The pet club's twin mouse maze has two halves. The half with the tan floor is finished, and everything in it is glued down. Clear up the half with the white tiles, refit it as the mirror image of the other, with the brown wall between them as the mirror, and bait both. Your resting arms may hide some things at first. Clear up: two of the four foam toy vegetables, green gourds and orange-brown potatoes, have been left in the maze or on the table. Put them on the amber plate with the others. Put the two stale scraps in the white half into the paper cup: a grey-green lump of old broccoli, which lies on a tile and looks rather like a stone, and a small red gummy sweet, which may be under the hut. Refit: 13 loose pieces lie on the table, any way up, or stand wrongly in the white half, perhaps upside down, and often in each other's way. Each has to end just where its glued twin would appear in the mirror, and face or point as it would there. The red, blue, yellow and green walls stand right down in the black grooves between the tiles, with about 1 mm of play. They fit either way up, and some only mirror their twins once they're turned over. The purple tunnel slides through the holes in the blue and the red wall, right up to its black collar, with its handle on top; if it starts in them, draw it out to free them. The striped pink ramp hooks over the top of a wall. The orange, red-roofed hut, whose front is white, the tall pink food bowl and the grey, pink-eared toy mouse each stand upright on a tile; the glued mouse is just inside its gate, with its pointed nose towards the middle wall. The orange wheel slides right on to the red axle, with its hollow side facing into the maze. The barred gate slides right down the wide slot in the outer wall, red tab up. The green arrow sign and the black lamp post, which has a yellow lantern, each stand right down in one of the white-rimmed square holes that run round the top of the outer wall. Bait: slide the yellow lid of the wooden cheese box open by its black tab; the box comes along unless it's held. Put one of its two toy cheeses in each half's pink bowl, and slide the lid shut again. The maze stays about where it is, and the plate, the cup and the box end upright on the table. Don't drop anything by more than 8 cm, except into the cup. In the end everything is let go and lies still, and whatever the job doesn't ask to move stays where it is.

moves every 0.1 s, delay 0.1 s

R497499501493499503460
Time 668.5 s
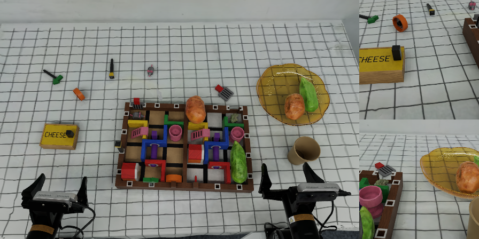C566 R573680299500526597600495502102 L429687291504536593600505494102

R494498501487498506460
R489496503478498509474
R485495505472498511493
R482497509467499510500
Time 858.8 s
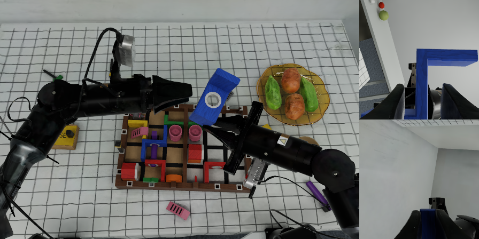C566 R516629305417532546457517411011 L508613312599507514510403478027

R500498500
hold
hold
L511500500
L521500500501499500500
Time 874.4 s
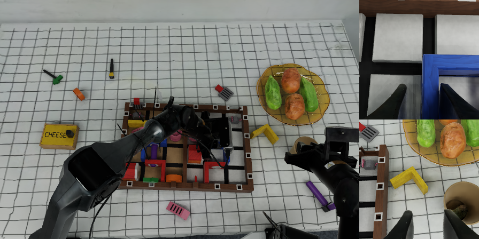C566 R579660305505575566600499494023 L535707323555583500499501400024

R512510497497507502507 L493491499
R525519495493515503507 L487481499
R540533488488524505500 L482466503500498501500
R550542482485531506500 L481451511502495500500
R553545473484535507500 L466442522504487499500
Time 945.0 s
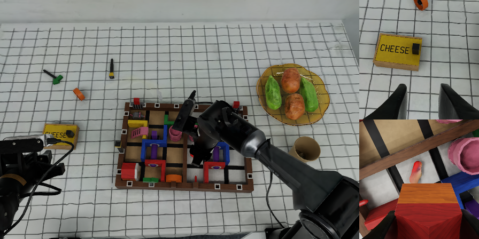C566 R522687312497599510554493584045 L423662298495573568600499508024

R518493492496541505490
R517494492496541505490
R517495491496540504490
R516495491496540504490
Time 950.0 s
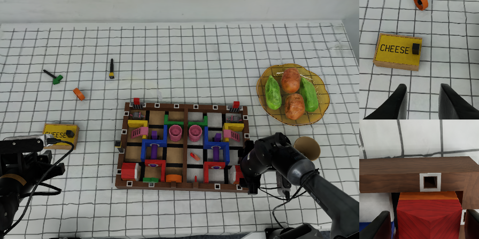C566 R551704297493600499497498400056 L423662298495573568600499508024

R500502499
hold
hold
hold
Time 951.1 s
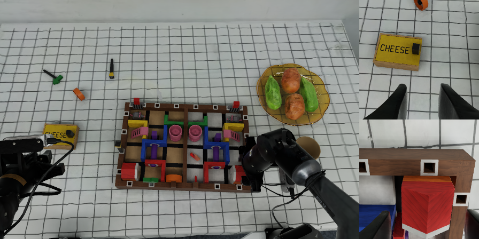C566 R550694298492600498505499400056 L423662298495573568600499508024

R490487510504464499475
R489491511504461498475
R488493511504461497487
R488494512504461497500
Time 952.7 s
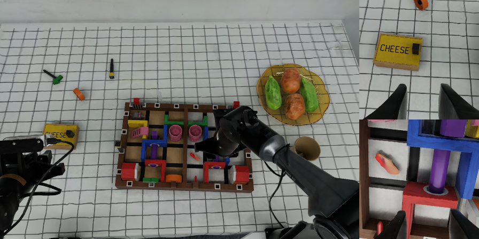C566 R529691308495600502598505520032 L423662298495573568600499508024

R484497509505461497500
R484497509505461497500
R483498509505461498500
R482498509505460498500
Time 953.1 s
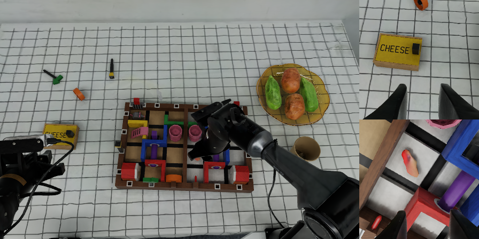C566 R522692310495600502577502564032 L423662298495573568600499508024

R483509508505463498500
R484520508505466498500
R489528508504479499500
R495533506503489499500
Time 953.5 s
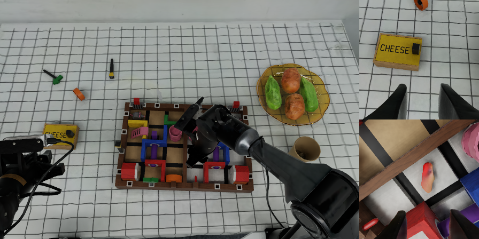C566 R518698310496600503552500585032 L423662298495573568600499508024

R499522504502496500500
R501510504
R500500505
R500498505
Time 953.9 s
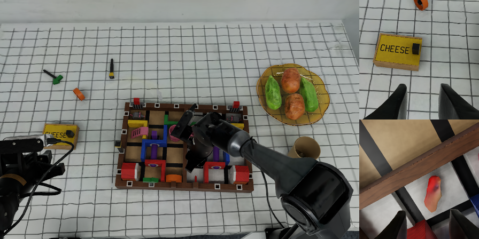C566 R517704310496600503550500587032 L423662298495573568600499508024

R501498504
R501498504
R501498504
R501498503
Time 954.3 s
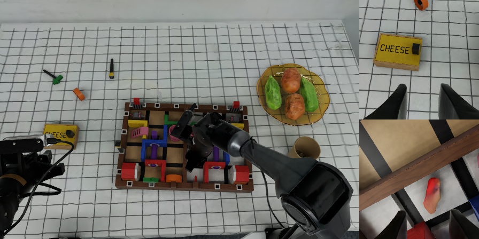C566 R517704311496600503549499587032 L423662298495573568600499508024

R501498502
R500498502
R500498501
hold
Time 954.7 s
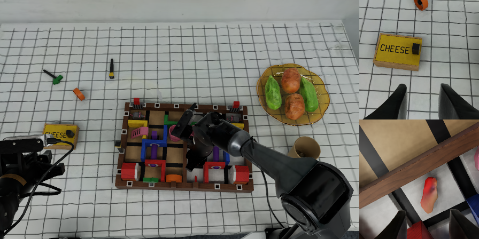C566 R518704311496600504549499587032 L423662298495573568600499508024

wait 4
R499507502501503500500
R500515504501506500500
R499524503500506500500
R500532501499504500500
R501526498498502499500
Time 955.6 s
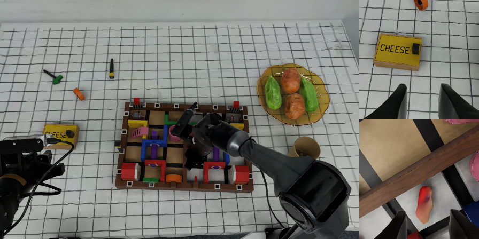C566 R517708313495600506552497585032 L423662298495573568600499508024

R501516498
R501509498
R502507497
R502506497499502499468
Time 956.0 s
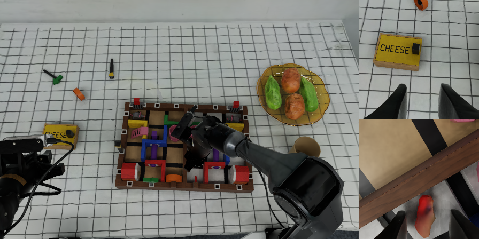C566 R517711313495600506553497585025 L423662298495573568600499508024

R502506497499502499468
R501505497499501499482
R502507497
R502507497
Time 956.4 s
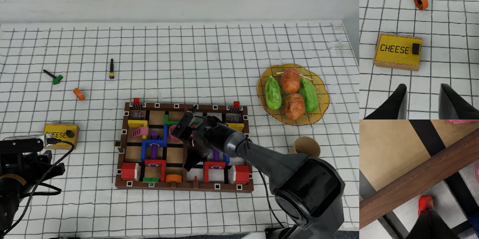C566 R517710313494600507554497584004 L423662298495573568600499508024

R502507497
R502506497
R502506497
R502506497
R502506497
R502506497
R502506497
R502506497
R502506497
R502504497498500499532
R502502497498500499532
R501503496498500499523
R500501496
R499497497
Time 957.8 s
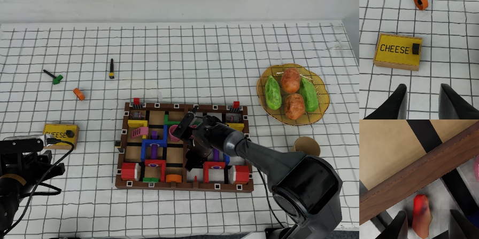C566 R518712313496600506554497584031 L423662298495573568600499508024

R498497497
R498497497
R499497498
R499497499
R499497499
R499497500
R499498500
R499498501
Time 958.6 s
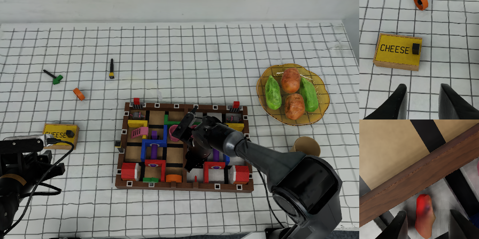C566 R518711313496600506554498584031 L423662298495573568600499508024

R499498501
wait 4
R500488500
R500477500500499501500
R498476502502495506492
R495480505503491510492
R496490505503492508495
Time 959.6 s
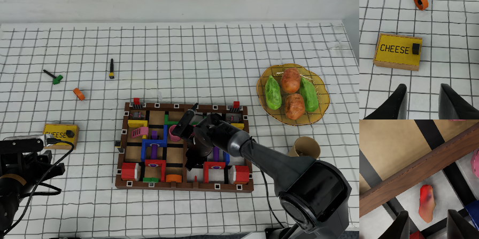C566 R517704312491599506551500586024 L423662298495573568600499508024

R498497504502495505500
R500502502
R502503501
R502503502
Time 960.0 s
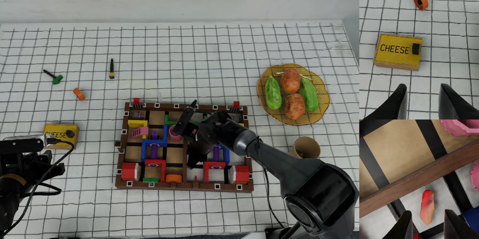C566 R516703313486599506547501588024 L423662298495573568600499508024

R502503502
R502502502
R501501501
hold
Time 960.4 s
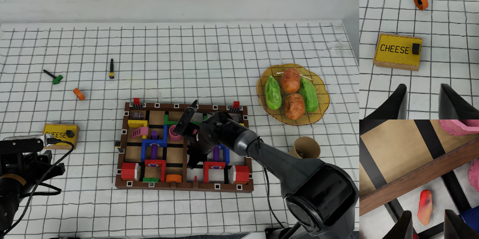C566 R516704313486599507547501588024 L423662298495573568600499508024

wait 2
R500503500500499499500
R499506500500497499500
R499509500500495500500
R499511500500495499500
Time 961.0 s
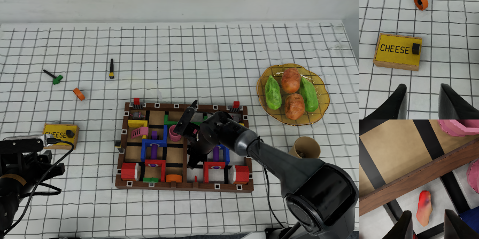C566 R516704314485599508545500589024 L423662298495573568600499508024

R499513499499496499500
R499513500499497499500
R499513499
R498513500
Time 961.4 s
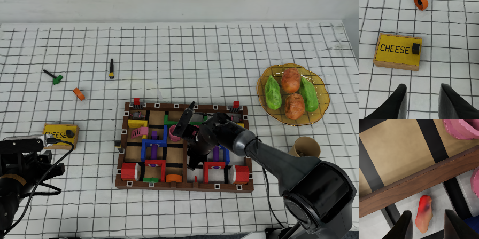C566 R516707314485599507541500591024 L423662298495573568600499508024

R498513500
R499511499
R499511498
R498512498
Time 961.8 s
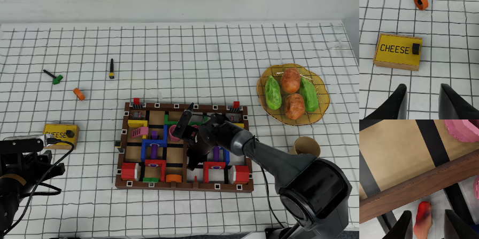C566 R515709314485599507541500591024 L423662298495573568600499508024

R498513499
R498511498
R499508498
R499506498
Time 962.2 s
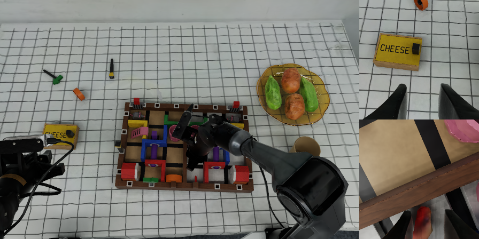C566 R515711315485599507542500591024 L423662298495573568600499508024

R499505497
R499505497
R499504497
R500503498
R500502499
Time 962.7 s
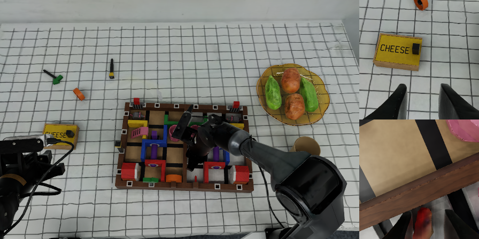C566 R515712314485599507541500591024 L423662298495573568600499508024

hold
R500501499500500500476
R500500500500500500476
R500501499500500500488
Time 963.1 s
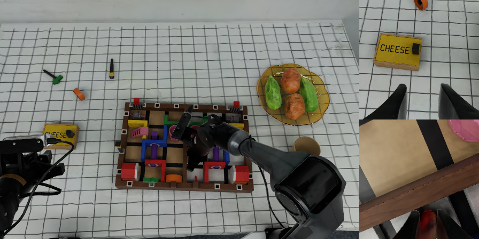C566 R515712314485599507541500591013 L423662298495573568600499508024

R500500499500500500488
R500500500500500500488
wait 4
R499487500
R499474501
R501451502499501500490
R502431505500502500490
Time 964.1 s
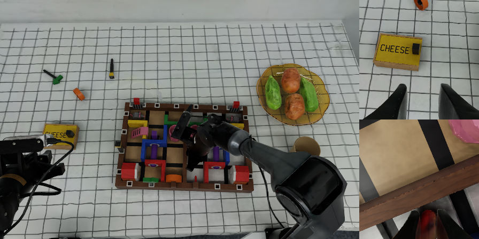C566 R514705314485599506541501591013 L423662298495573568600499508024

R521433513501514500490
R540444521501526500490
R557461525501535499490
R562469527501538499490
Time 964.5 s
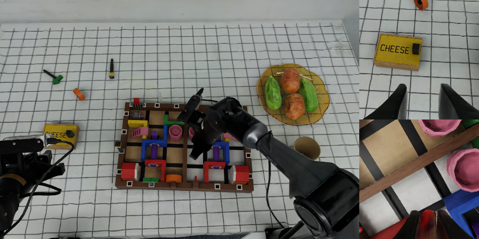C566 R525689320487599508563502577013 L423662298495573568600499508024

R563475523502539499490
R564478520502539499490
R564480516502539500490
R565483511502540500490
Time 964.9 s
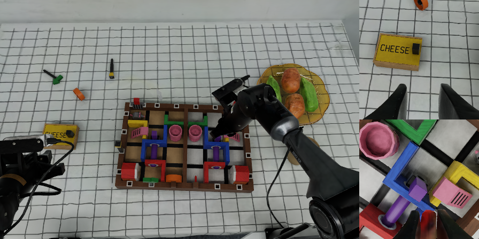C566 R541684327491599514587501549013 L423662298495573568600499508024

R565485505502540500490
R565486500501540499490
R565486496501539499490
R564486492501539499490
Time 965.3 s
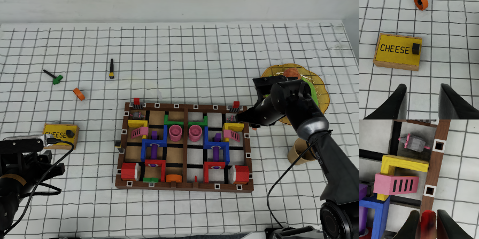C566 R561681329497598517600502507013 L423662298495573568600499508024

R563487488502539500490
R562487485502540500490
R560489481502540499490
R558490478502540499490
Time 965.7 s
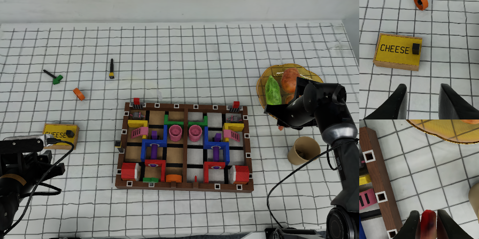C566 R580678327504598519593503464013 L423662298495573568600499508024

R556496474502539499490
R555500472501539499490
R542523477498531500490
R530543484496522500490
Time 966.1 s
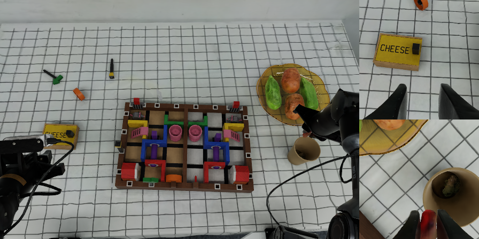C566 R597682318511598514569503427013 L423662298495573568600499508024

R516547491496512500490
R510543495496506500490
R507523498499503499490
R507509500
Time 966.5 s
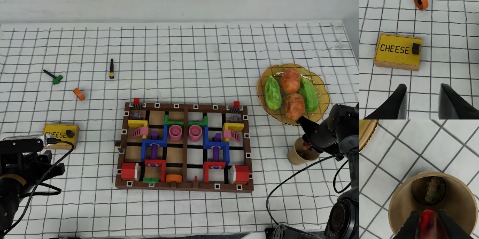C566 R599695316510599509564500423013 L423662298495573568600499508024

R506500501
R506499500
R506499499
R506499499
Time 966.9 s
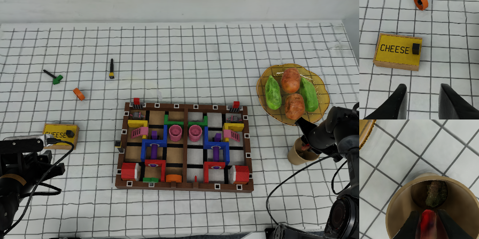C566 R599695317511599509563500423013 L423662298495573568600499508024

R505499499
R503499500
hold
hold
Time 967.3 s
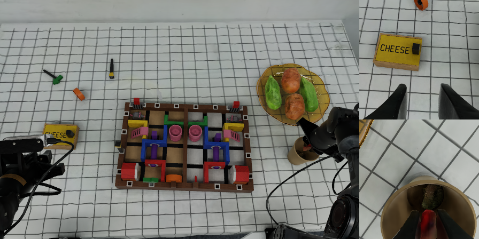C566 R600695316512599509563500422013 L423662298495573568600499508024

hold
R500499501500500500516
R500499501500500500516
R500499501500500500513
hold
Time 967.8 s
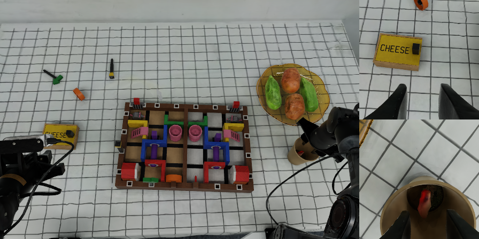C566 R600695316512599509563500422028 L423662298495573568600499508024

hold
hold
hold
hold
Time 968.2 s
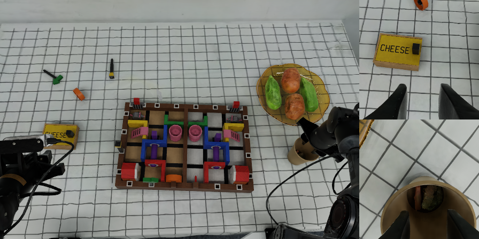C566 R600695317512599509563500422028 L423662298495573568600499508024

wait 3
R498486498 L499495515496496497505
R497472498500499500500 L498489529493493494505
R488459495506488498500 L496488551488488491500
R478452491513478497500 L496491564486485490500
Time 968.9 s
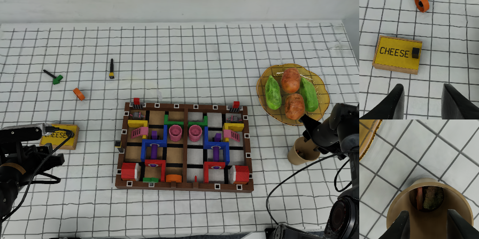C566 R600686316514598513566501425028 L423659309495579562598494516028

R471453489518470495500 L495501571485483490500
R466458487519467494500 L496510573485482491500
R465465484519466492500 L497522571485482493500
R466467484520466490500 L498528569486482494500
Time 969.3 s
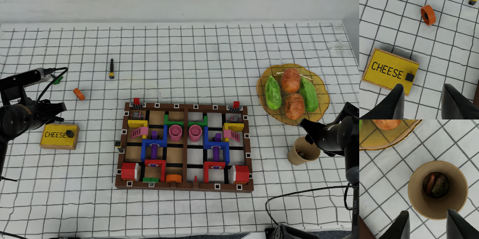C566 R592673312512593535586508449028 L421662331493588548594489534028

R467470484522467488500 L499537564487482495500
R468471485522468486500 L499543561487483496500
R473477487519473487500 L500550555488483497500
R479482490516479489500 L500555551488483498500
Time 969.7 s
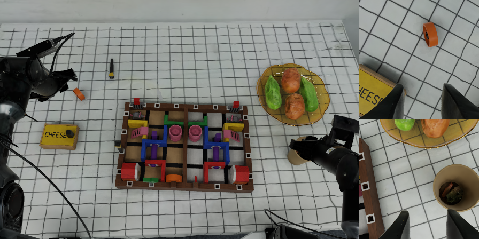C566 R582663306507580559599502485028 L420678354490594532584491554028

R486490495510487494500 L500559544489484499500
R492495499506493497500 L500561538490484499500
R496498501504498499500 L501553524492489500500
R498499501 L501544512493493500500
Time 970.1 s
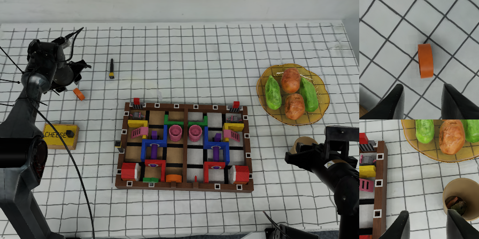C566 R579661305505576565600499494028 L419697366487597519575497566028

L501525504496496501500
L501510502
L501501502
L501498502
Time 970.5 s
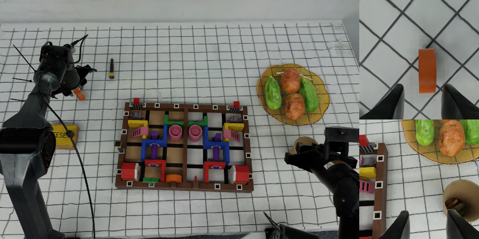C566 R579660305506575566600498493028 L419702366486598516573499568028

L501498502
L501498502
L501498502
hold
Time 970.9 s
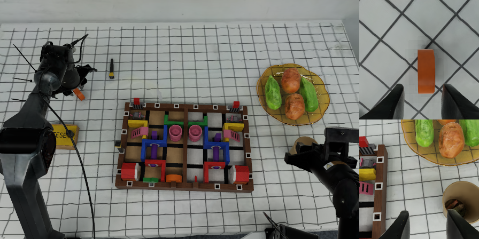C566 R579660305506574566600498494028 L419702366486598516573499568028

hold
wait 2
L499509503500499499500
L499517506500497499500
L498522507
